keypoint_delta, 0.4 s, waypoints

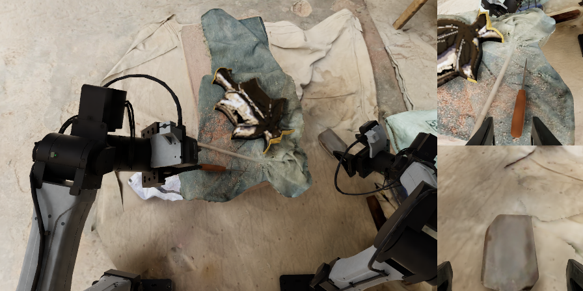R 347 830 347, -50 56 66, 81 3 59, 84. L -52 558 210, 81 57 15, 7 16 -98, 29. Camera 903, -1 92 39, 100 1 0

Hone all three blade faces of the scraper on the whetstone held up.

R500499500502500503495500498 L500500501501501491501501500
